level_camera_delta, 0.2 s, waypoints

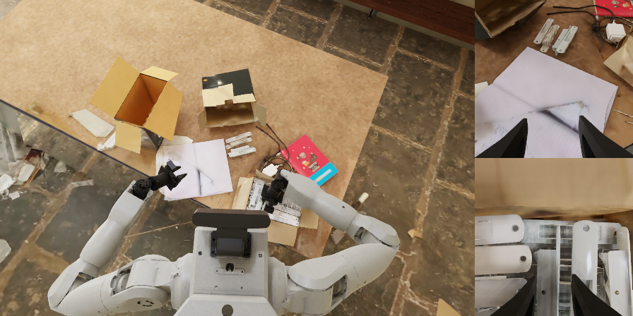R 161 1353 283, -23 92 -33, -93 -11 35, 30. L -239 1241 406, 66 53 54, 64 -2 -77, 45. Camera 1447, 1 93 36, 100 -1 0

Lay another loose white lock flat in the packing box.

R488462503501504499501 L500500500500500500501
